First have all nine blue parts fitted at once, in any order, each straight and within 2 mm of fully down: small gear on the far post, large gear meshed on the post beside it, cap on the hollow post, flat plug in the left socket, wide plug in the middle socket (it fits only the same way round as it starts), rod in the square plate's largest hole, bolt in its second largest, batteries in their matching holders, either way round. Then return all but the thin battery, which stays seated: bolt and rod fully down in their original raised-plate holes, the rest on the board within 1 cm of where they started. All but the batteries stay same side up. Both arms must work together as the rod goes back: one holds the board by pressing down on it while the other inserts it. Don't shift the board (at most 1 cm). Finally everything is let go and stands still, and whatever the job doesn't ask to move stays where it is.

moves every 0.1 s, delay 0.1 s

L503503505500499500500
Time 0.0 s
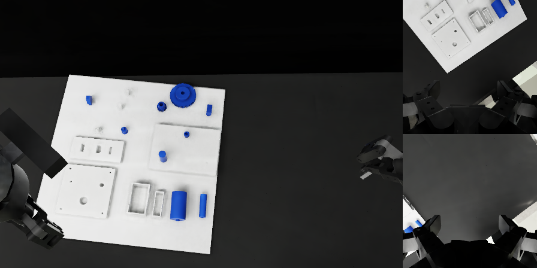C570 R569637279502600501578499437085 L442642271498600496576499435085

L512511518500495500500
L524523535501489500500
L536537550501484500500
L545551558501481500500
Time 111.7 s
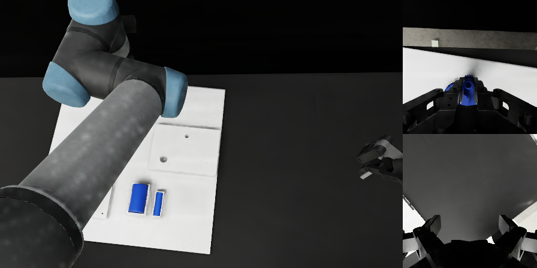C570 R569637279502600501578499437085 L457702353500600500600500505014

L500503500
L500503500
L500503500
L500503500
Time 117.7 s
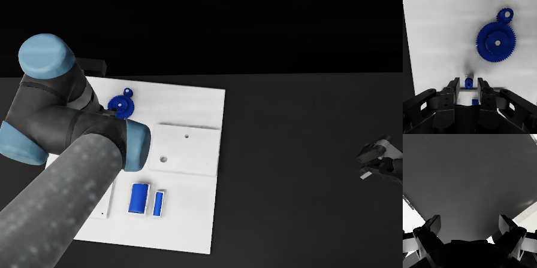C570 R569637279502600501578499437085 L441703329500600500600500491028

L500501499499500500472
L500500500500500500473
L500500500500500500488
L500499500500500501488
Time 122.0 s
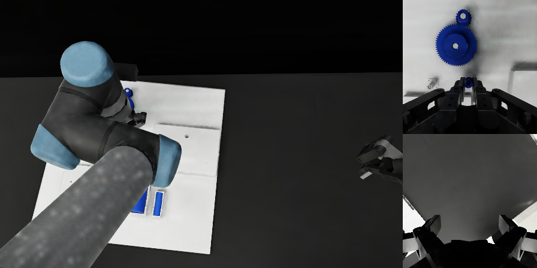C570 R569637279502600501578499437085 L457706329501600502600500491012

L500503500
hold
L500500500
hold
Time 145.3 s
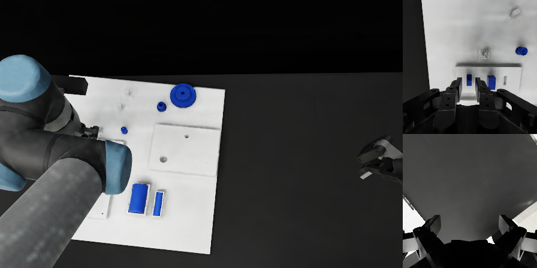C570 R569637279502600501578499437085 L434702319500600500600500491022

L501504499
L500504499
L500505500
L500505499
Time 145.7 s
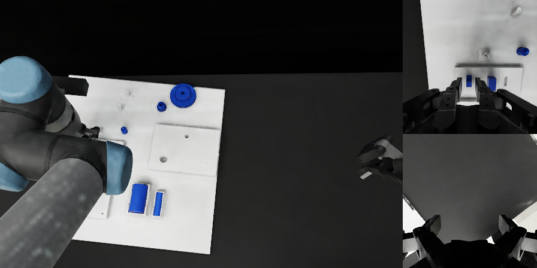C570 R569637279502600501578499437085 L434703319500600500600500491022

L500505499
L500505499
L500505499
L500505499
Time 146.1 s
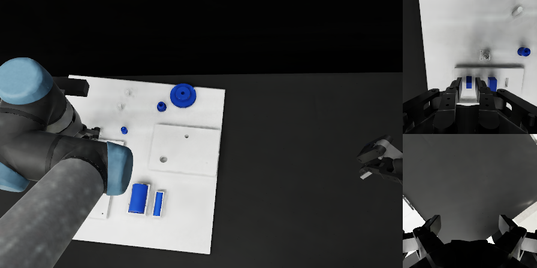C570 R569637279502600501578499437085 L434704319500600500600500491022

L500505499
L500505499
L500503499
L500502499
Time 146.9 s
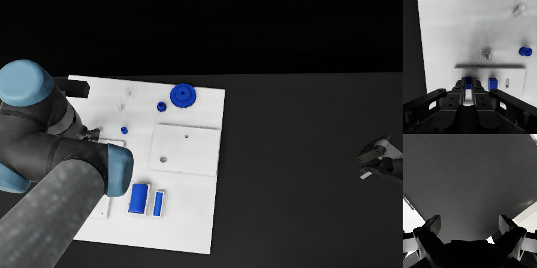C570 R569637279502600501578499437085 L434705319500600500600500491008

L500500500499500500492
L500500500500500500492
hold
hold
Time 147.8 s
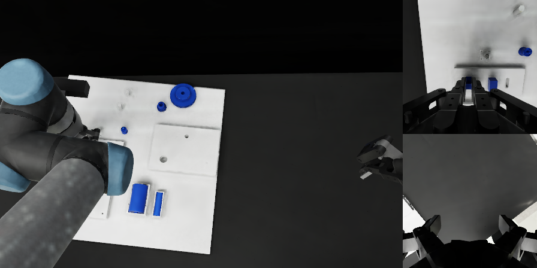C570 R569637279502600501578499437085 L434704319500600500600500491008

L500492501
L500492501
L500492501
L500491501
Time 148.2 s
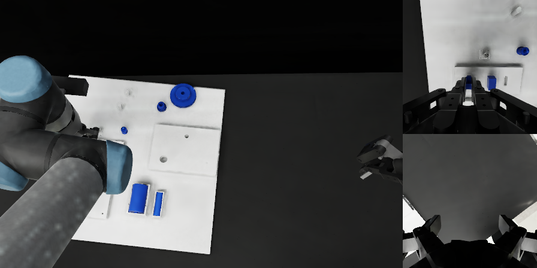C570 R569637279502600501578499437085 L434702318500600500600500491008

L500493502
L500495502
L500498502
L500498501
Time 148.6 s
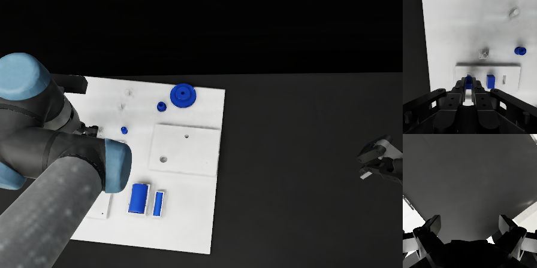C570 R569637279502600501578499437085 L434700319500600500600500491008

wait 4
L501500509
L502500531500497500492
L504503557500494500492
L503507571500492501492
L502510567500492501492
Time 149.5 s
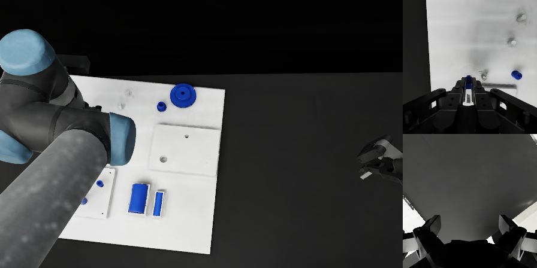C570 R569637279502600501578499437085 L435700336500600501600500497008

L500509546499494500492
L499506521499497500492
L499504504
L499504499
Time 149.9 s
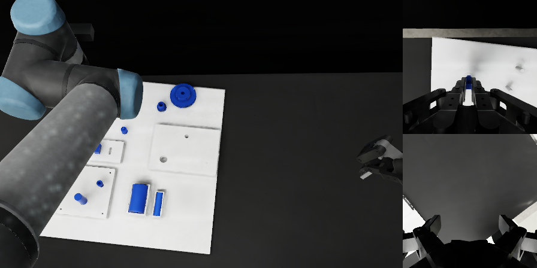C570 R569637279502600501578499437085 L435702348500600501600500501008

L499503499
L499503499
L500502499
L500502499
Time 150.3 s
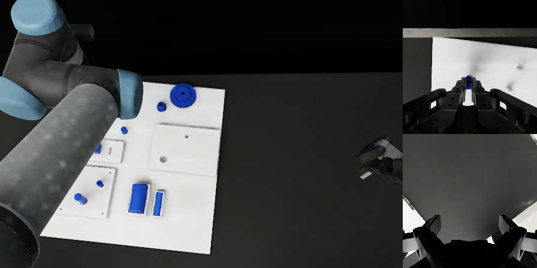C570 R569637279502600501578499437085 L435702348500600500600500502008

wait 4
L500501500
L500502500
L500503500
L500503500
L500503500
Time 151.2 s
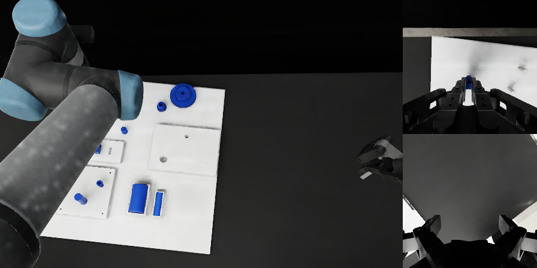C570 R569637279502600501578499437085 L435703348500600500600500502008

L500502500
L500503500
L500502500
hold
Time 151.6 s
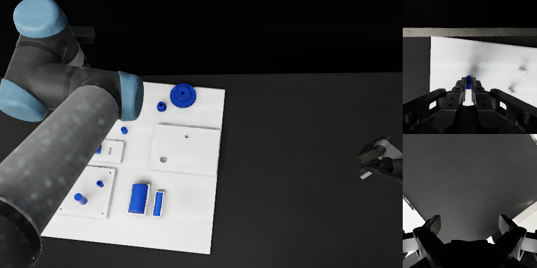C570 R569637279502600501578499437085 L435704348500600500600500502008

hold
hold
hold
L500500499500500500514
L500500499500500500514
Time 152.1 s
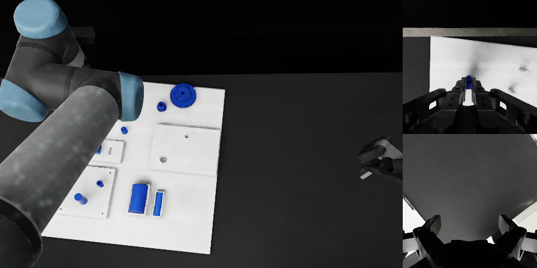C570 R569637279502600501578499437085 L435704348500600500600500502008

L500500500500500500514
L500499500500500500505
L500486500
L500474500
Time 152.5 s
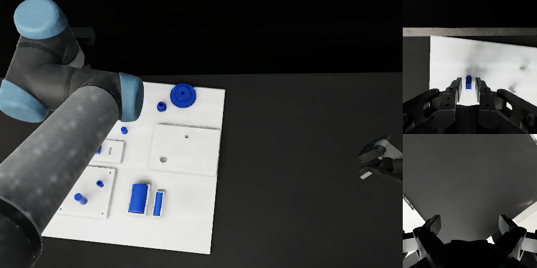C570 R569637279502600501578499437085 L435704348500600500600500502022

L500476501
L500488501
L500497502
L500497502
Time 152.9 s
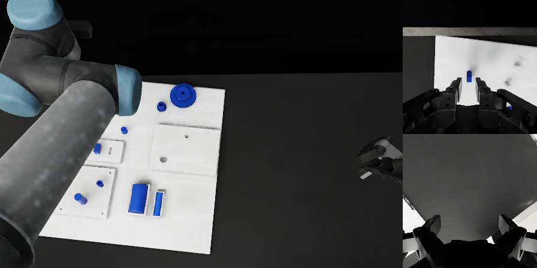C570 R569637279502600501578499437085 L435699347500600500600500502022

L500497502
L500497501
L500498501
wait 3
L503499492
L511500470500503500500
L519502442500506500500
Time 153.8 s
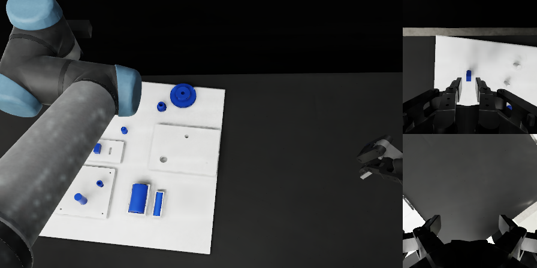C570 R569637279502600501578499437085 L435698346500600500600500501022

L522504424500508500500
L518505425500508499500
L511504447500506499500
L505503474
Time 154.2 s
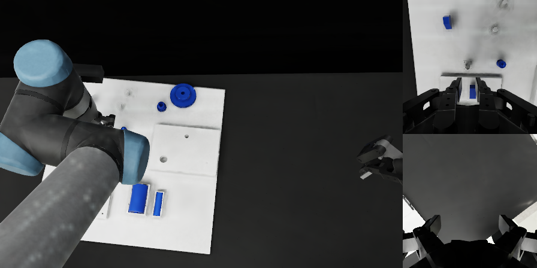C570 R569637279502600501578499437085 L442700319500600500600500491022

L502501493
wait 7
L500503500
L500505501
L500506501
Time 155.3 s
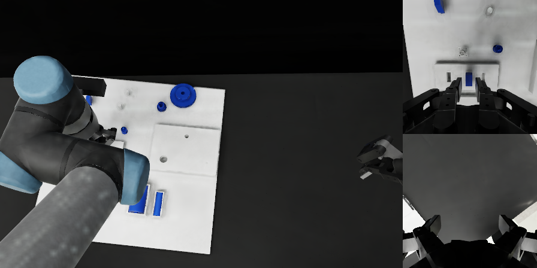C570 R569637279502600501578499437085 L443700317500600500600500491022

L500506500
L500506499
L500506499
L500506500
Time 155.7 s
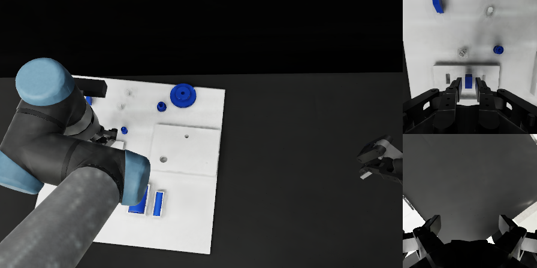C570 R569637279502600501578499437085 L443701317501600500600499491022

L500506500
L500506500
L500505499
L500505499
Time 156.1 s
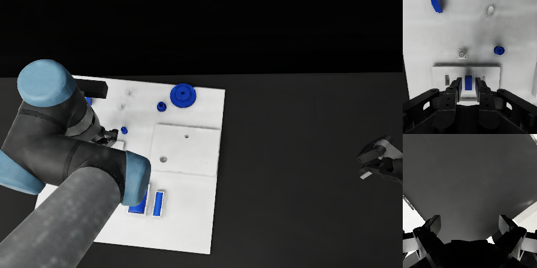C570 R569637279502600501578499437085 L443703318501600500600499491022

L499505499
L499505500
L500505499
L499505499
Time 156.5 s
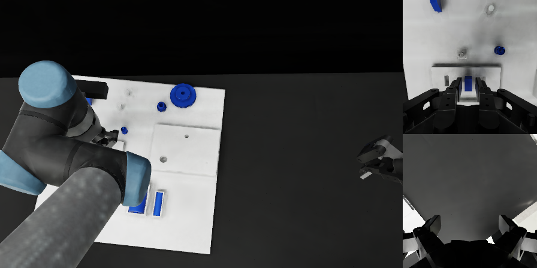C570 R569637279502600501578499437085 L443704318501600500600499491022

L499506499
L499505500
L499503499
hold
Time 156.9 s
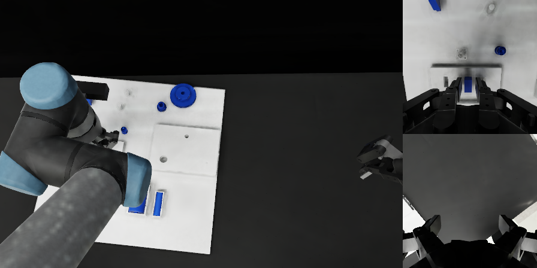C570 R569637279502600501578499437085 L443705317501600500600499491022

L499501500500500501478
L499501500500500501478
L500500500500500500479
L500499499499500500489
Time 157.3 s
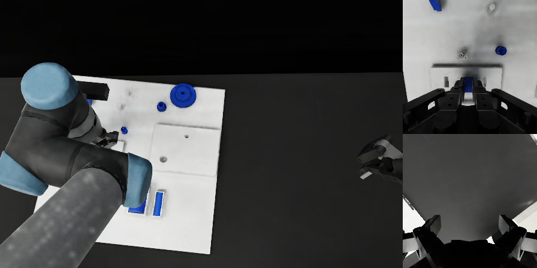C570 R569637279502600501578499437085 L443705317500600500600500490011

L500500499499500500489
L500500499500500500489
hold
hold
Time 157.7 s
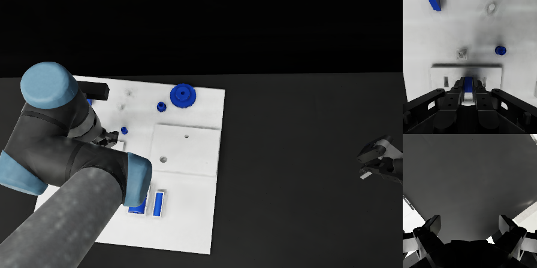C570 R569637279502600501578499437085 L443704317500600500600500490011

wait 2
L500498501
L500497501
L500495501
L500493501
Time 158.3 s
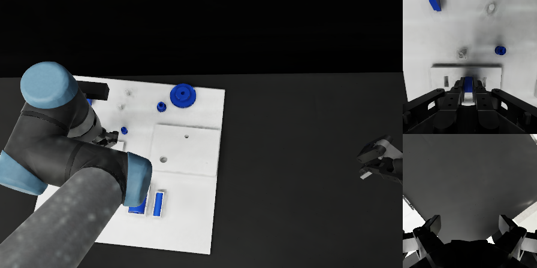C570 R569637279502600501578499437085 L443704317500600500600500490011

L500492501
L500492502
L500484502
L500475502
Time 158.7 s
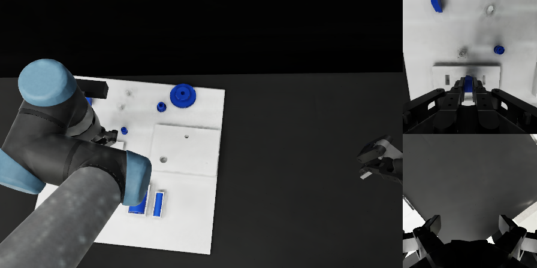C570 R569637279502600501578499437085 L443702317500600500600500490011

L500479502
L500489502
L500498502
L500498502
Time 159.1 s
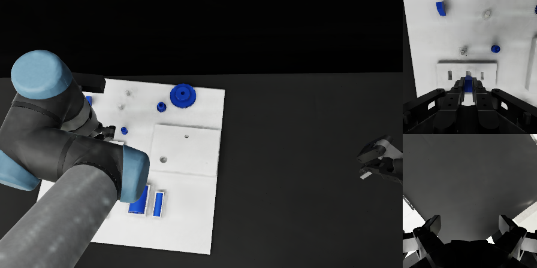C570 R569637279502600501578499437085 L443696318500600500600500490011

L500498502
L500498502
L500499501
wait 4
L511500508
L543502528499501500490
L587506548
L625513556498502500490
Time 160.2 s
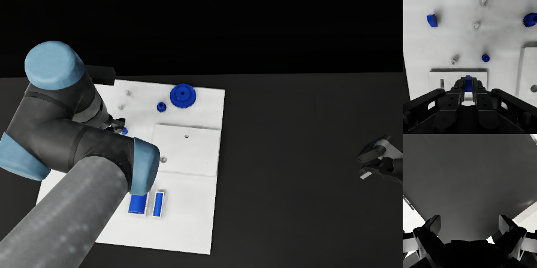C570 R569637279502600501578499437085 L457696327500600500599500490011

L640518548499502501490
L630520532499503501490
L592517515
L544510504
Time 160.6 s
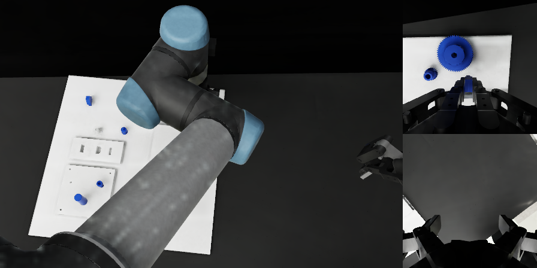C570 R569637279502600501578499437085 L502702342500600499599500487011

L511505499
L501503498
L501503498
L501503498
L501503498
L500503499
L500502499
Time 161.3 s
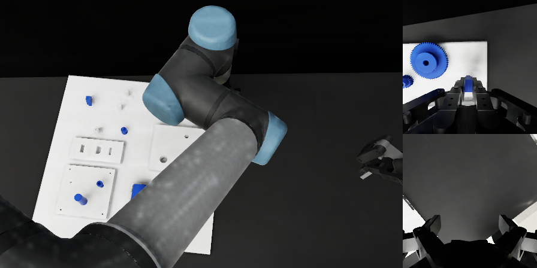C570 R569637279502600501578499437085 L505703342500600499599500487011

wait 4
L500502499
L500502499
L500503499501500500490
L500503500502500499490
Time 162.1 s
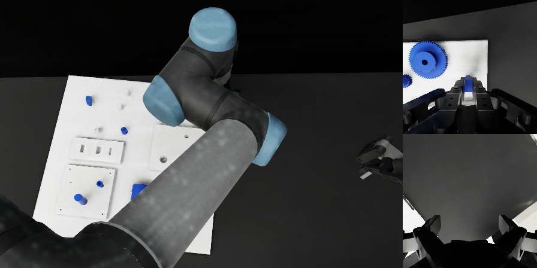C570 R569637279502600501578499437085 L505703341499600499599500487011

L500502500
L501501501
L500501500
L500501501
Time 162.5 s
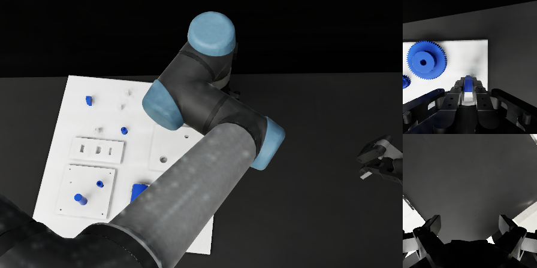C570 R569637279502600501578499437085 L505704341500600500599500487011

L500500500
hold
hold
hold
L500500500500500500514
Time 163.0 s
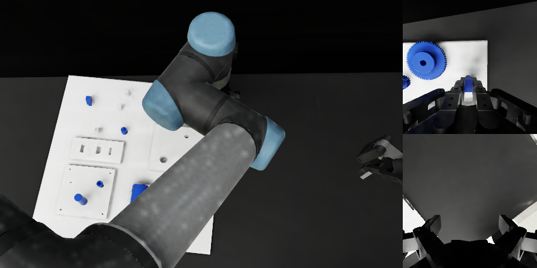C570 R569637279502600501578499437085 L505704341500600501599500487011

L500500500500500500514
L500499500500500500514
L500499500500500500506
L500487500
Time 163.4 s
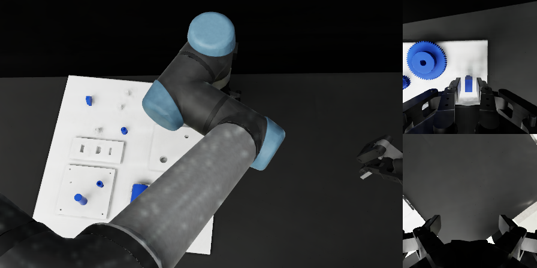C570 R569637279502600501578499437085 L505704341500600500599500487025

L500475500
L500473501500500500518
L501480502501500500518
L501489502501500499518
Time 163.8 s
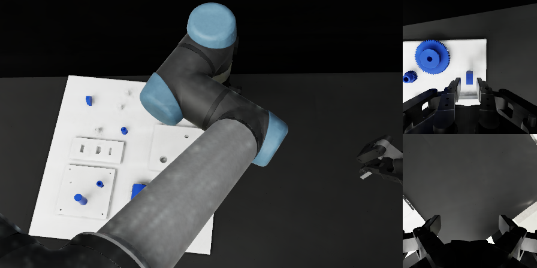C570 R569637279502600501578499437085 L505698341500600500599500487031

L501493502501500499506
L501496501
L500496502
L500496502
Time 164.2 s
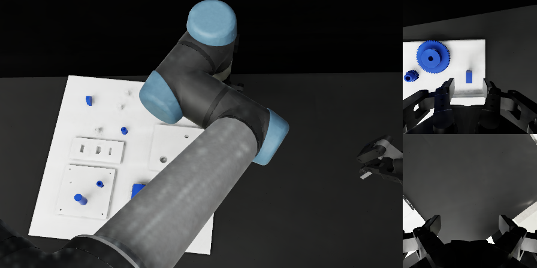C570 R569637279502600501578499437085 L505697341500600500599500487043

L501496502
L500497501
L500498501
hold
hold
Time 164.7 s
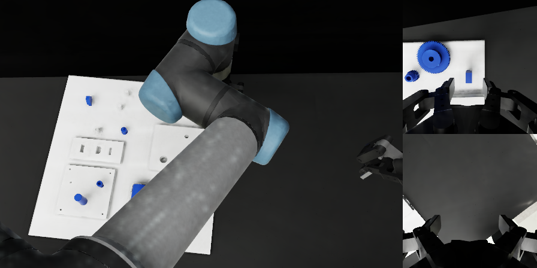C570 R569637279502600501578499437085 L505696341500600500599500487043

L496498495
L485496481
L469494460
L454494441500498500500
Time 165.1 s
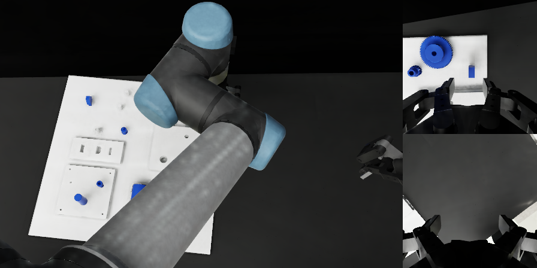C570 R569637279502600501578499437085 L501695335500600500599500487043

L444496427
L439500420500498500500
L439506418500498500500
L445509424
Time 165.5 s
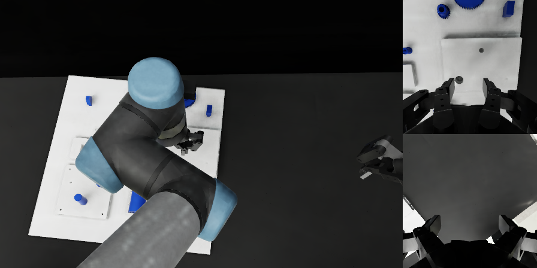C570 R569637279502600501578499437085 L480695306500600500599500489043

L456511438
L471508460
L487505482
L496502496
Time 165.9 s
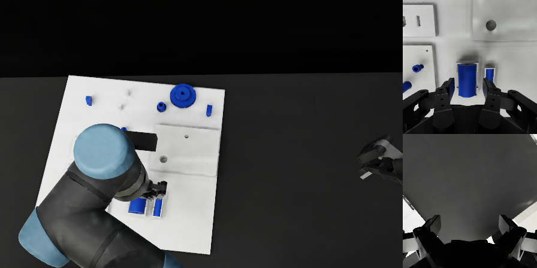C570 R569637279502600501578499437085 L468698289500600500600500490043

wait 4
L500503499
L500505500
L500507500
L500507500
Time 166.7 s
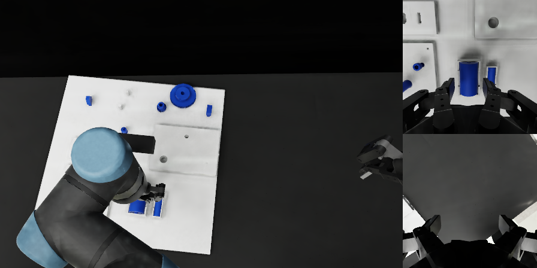C570 R569637279502600501578499437085 L468699289500600501600500490043

L500506499
L500505499
L499505499499499501500
L499505499
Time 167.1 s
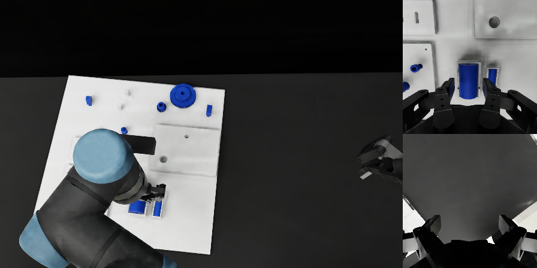C570 R569637279502600501578499437085 L468700289500600501600500490043

L500504500
L501504500
L500504500
L500503499
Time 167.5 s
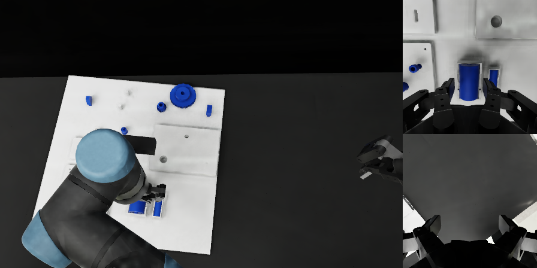C570 R569637279502600501578499437085 L468702289500600500600500491043

L500503499
L500504499
L500504500
L500504499
